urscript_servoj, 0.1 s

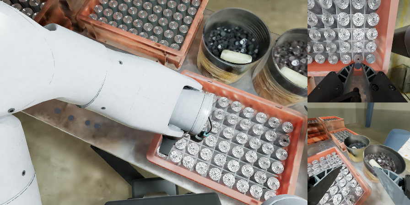R joints 13 57 -8 -127 55 30 49, 251 -413 278, 78 28 -56, 35 -94 1, 78. L joints -40 -93 36 -117 -88 39 -22, 226 -48 145, 0 1 -100, -89 46 0, 17. Camera 102 7 793, 33 -2 -95, -8 -100 0
servoj([0.2352, 1.0009, -0.1412, -2.2147, 0.9564, 0.5320, 0.8621]) # right
rq_move(0) # right
servoj([-0.7027, -1.6278, 0.6363, -2.0442, -1.5415, 0.6801, -0.3822]) # left
rq_move(201) # left

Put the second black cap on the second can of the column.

servoj([-0.6635, -1.6481, 0.6574, -2.0343, -1.5420, 0.6718, -0.3461]) # left
rq_move(221) # left
